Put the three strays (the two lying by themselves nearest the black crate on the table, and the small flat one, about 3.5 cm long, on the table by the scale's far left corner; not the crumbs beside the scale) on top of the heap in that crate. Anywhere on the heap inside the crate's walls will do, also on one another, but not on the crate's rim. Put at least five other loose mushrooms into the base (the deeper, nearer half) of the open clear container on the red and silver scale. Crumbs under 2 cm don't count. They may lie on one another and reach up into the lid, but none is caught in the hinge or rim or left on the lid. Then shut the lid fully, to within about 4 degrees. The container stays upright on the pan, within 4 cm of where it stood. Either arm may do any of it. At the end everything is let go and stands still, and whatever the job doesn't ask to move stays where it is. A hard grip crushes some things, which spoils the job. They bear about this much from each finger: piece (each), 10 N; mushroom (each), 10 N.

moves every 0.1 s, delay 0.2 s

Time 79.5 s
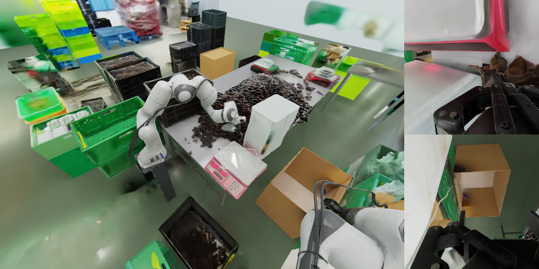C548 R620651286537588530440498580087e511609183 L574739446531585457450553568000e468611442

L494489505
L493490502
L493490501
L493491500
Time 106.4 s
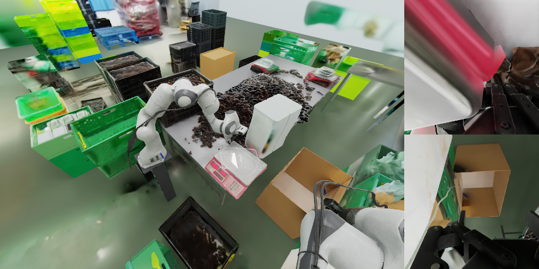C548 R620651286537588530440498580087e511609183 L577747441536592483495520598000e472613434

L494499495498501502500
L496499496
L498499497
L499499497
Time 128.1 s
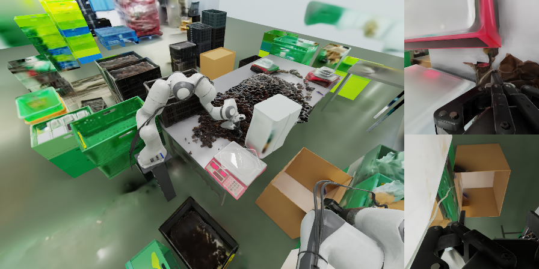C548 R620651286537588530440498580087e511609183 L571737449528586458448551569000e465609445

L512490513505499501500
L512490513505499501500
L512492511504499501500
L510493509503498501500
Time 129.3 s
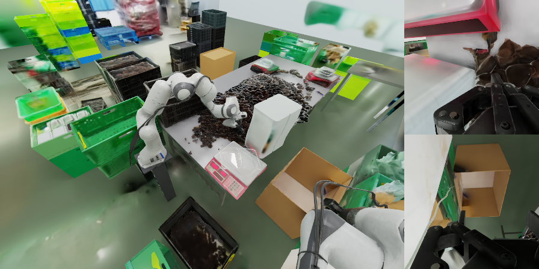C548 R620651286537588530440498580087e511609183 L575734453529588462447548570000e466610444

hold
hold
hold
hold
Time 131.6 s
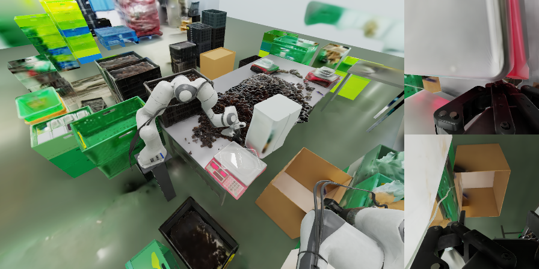C548 R620651286537588530440498580087e511609183 L572745434527582450456557569000e469614444

L502506500501498496500
L502504501501499496500
L502503501501499496500
L502502501501499497500
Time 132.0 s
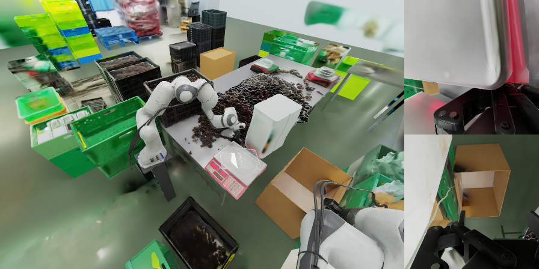C548 R620651286537588530440498580087e511609183 L571747434528582450456557569000e470615444

L502501501501498497500
L503501501501498497500
L503501501501498497500
L501501501501499497500
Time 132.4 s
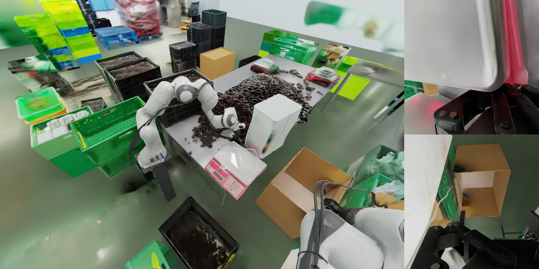C548 R620651286537588530440498580087e511609183 L571747434528582450456557569000e470615445

hold
L497501500
L497500500
L497499500
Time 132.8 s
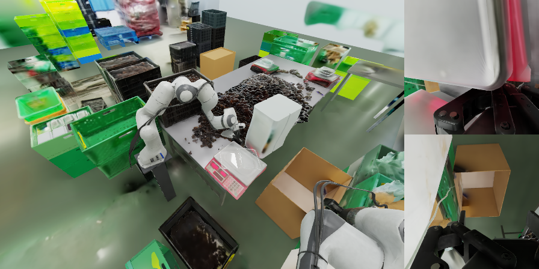C548 R620651286537588530440498580087e511609183 L573747434531581451457558569000e470615445

L497499500
L497499500
L497498499
L497497499
L496497499
L495497498
L495498498500501502500
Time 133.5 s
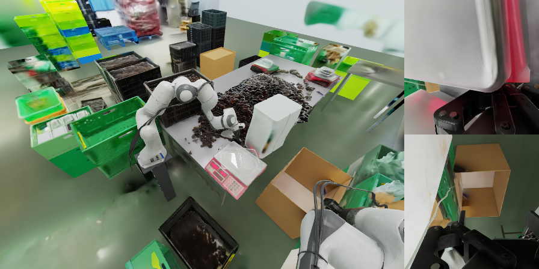C548 R620651286537588530440498580087e511609183 L573747434531581451457558569000e470615446

L496498498500501504500
L497499499500501504500
L497499499500501504500
L497499499500501503500
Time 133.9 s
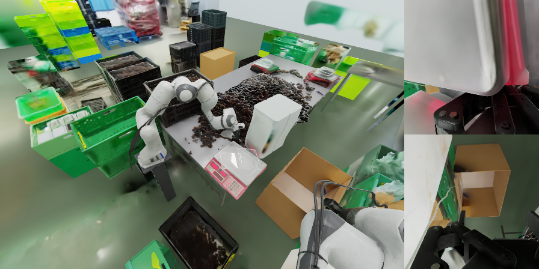C548 R620651286537588530440498580087e511609183 L572747434531582451457558569000e470615445

L497499499499501503500
L496499500499501503500
L495499502499501503500
L494499503
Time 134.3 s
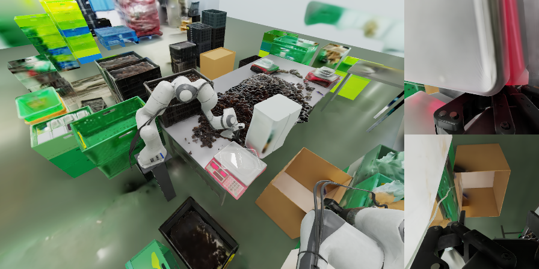C548 R620651286537588530440498580087e511609183 L572747434530582451456557569000e470615445

L493499504
L492500505
L491500505
L490500506
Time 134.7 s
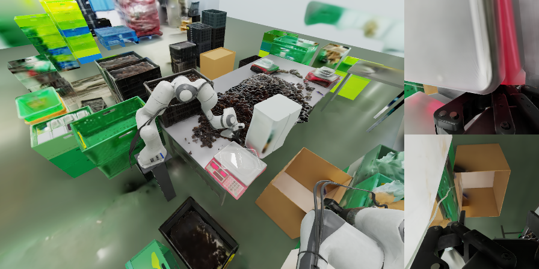C548 R620651286537588530440498580087e511609183 L571747434529582451456557569000e470615445

L490500507
L491500506
L492500504
L493500503
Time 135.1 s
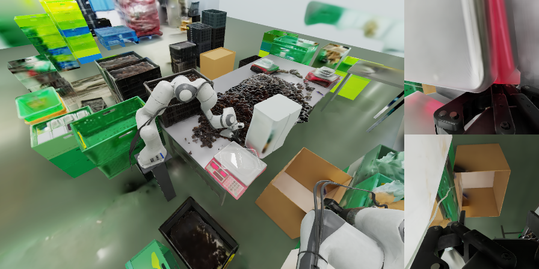C548 R620651286537588530440498580087e511609183 L570747435529582451456557569000e469614445

L493500503
L493500503
L493500503
L494500503
L495500502
L495500502
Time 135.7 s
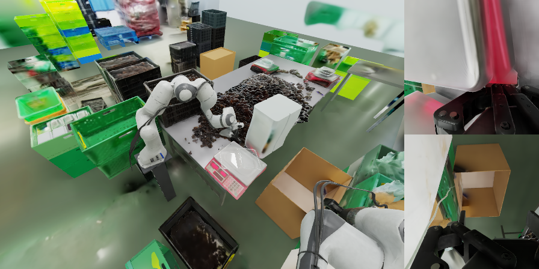C548 R620651286537588530440498580087e511609183 L569747436529582451455557569000e469614446

L495500504500500503500
L495499505499498505500
L494500506499498505500
L494501506500499504500
L494502506500499503500
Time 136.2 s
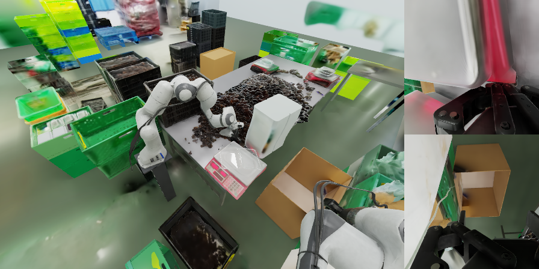C548 R620651286537588530440498580087e511609183 L569747436528582451454557568000e469614446

L494503506
L495504504
L495504504
L496504503
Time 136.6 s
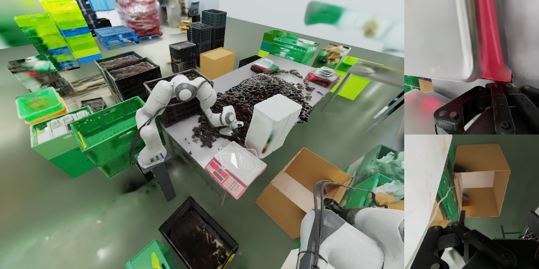C548 R620651286537588530440498580087e511609183 L568746437527582450453556568000e468613446

L496504503
L496504503
L496504503
L496504503
L496504503
L499499503
L501495502502499500500
L500495504505500500500
L499495505507502499500
L498496507507501499500
L499497506505500499500
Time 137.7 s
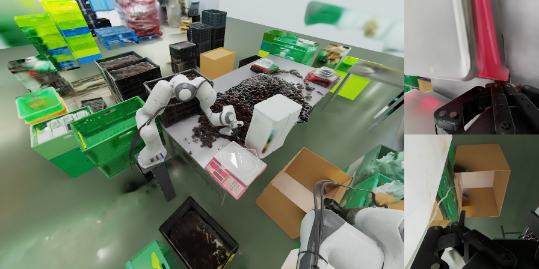C548 R620651286537588530440498580087e511609183 L567746438526583450453556568000e468613446

L500498505504500499500
L501500503503500499500
L502502501503500498500
L504502499503500498500
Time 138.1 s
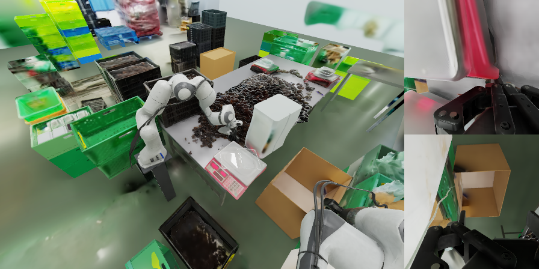C548 R620651286537588530440498580087e511609183 L565746441525584453454553571000e467611446

L505503498502500498500
L506502498
L507502498
L507502497
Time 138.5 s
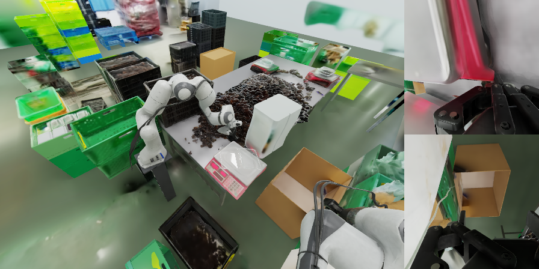C548 R620651286537588530440498580087e511609183 L564747441525585453454553571000e467611446

L508502497502500498500
L508502497502500498500
L508501497
L508501497
L508501497
L508501497
L507501498
L506501498
L504501499
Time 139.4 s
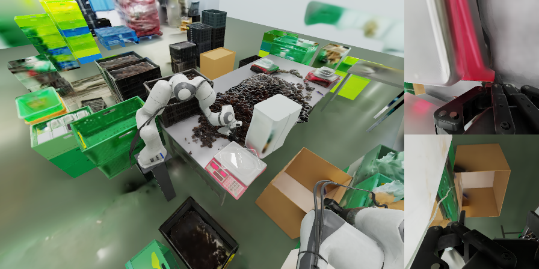C548 R620651286537588530440498580087e511609183 L565747441525586455454552572000e467611445

L503501500
L502502501
L502501501
L502501501
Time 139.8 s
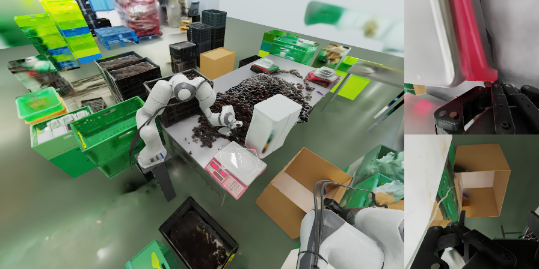C548 R620651286537588530440498580087e511609183 L565747441526586455455551573000e467611445

L503500501
L503500501
L503500501
L502500501
L502500500
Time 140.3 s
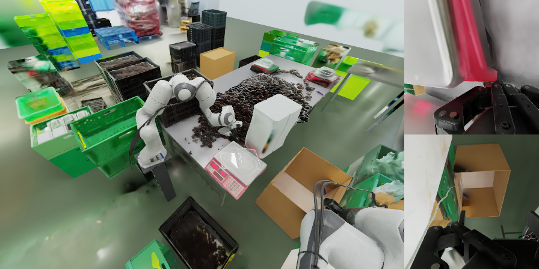C548 R620651286537588530440498580087e511609183 L565748441526586455454551573000e468612445

hold
L502499500
L502498500
L503498499
L503498498
L504499497
L505499496
L506499495
L507499495
L507499495
L507499495
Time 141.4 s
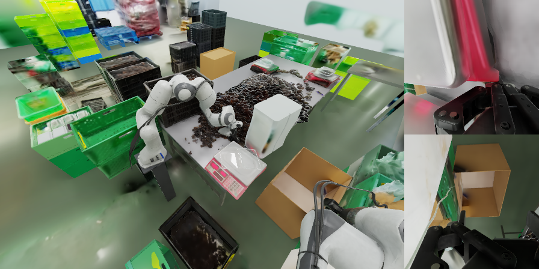C548 R620651286537588530440498580087e511609183 L566748440526585455455552572000e468612445

L507499496
L507499496
L507499496
L506499497
L506499497
L506499497
L506499497
L506499497
L504497499
L502494501
L502490501498496500500
L503486501495494500500
L506485498492489502500
L509485496490485504500
